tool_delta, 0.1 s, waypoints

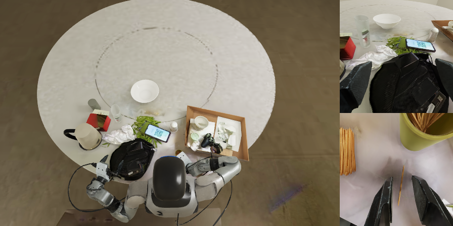R 82 1128 257, -27 90 33, 79 1 62, 23. L -282 965 250, 35 24 91, 94 -4 -35, 82. Camera 1140, 0 88 48, 100 0 0

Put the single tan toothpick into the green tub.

R497500503500499499501 L500500500500500500501
